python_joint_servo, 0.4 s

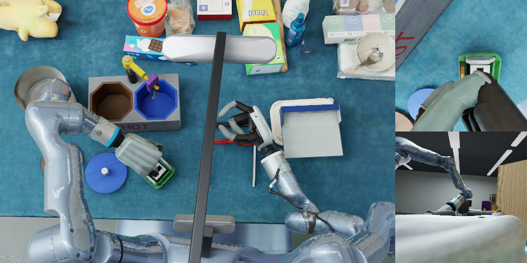R joints 23 -106 20 -82 -95 59 55, 353 -22 194, -9 92 37, 99 7 8, 20, tips -13 103 113, -28 124 134, -31 81 85, -49 78 81, -63 79 64. L joints -78 -90 52 -49 118 98 14, 268 164 62, 3 3 -100, -60 -80 -4, 20, tips 15 100 115, 35 121 133, 29 80 71, 47 78 67, 63 84 55. Camera -44 -4 1356, 30 3 -95, 10 -99 0
right.servo_j([0.401, -1.857, 0.346, -1.430, -1.665, 1.034, 0.964])
right.gripper.move(0.020)
right.move_thumb(-0.013, 0.103, 0.113)
right.move_index(-0.028, 0.124, 0.134)
right.move_middle(-0.031, 0.081, 0.085)
right.move_ring(-0.049, 0.078, 0.081)
right.move_little(-0.063, 0.079, 0.064)
left.servo_j([-1.359, -1.565, 0.905, -0.857, 2.064, 1.712, 0.239])
left.gripper.move(0.020)
left.move_thumb(0.015, 0.100, 0.115)
left.move_index(0.035, 0.121, 0.133)
left.move_middle(0.029, 0.080, 0.071)
left.move_ring(0.047, 0.078, 0.067)
left.move_little(0.063, 0.084, 0.055)

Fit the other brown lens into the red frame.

right.gripper.move(0.026)
left.servo_j([-1.360, -1.566, 0.904, -0.858, 2.069, 1.716, 0.239])
left.gripper.move(0.026)
left.move_thumb(0.015, 0.100, 0.114)
left.move_index(0.035, 0.120, 0.133)
